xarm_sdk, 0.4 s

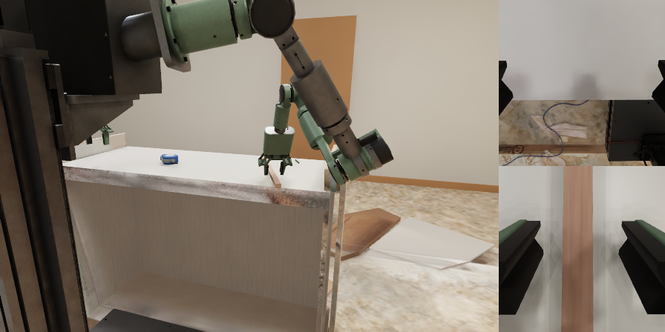R 443 -324 27, 46 20 -87, 39 -92 -1, 47. L 406 446 89, 0 -3 -100, 2 -100 3, 75. Camera -641 -582 335, 92 30 -25, 31 -95 0
right.set_servo_cartesian([443.5, -323.7, 26.7, -179.7, -30.1, 22.5])
right.set_gripper_position(526)
left.set_servo_cartesian([406.3, 445.7, 89.1, 178.4, 0.0, 0.9])
left.set_gripper_position(850)

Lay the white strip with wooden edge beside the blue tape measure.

right.set_servo_cartesian([443.1, -323.9, 20.8, -179.7, -30.1, 22.1])
right.set_gripper_position(0)
left.set_servo_cartesian([407.8, 444.0, 89.2, 178.4, 0.0, 1.0])
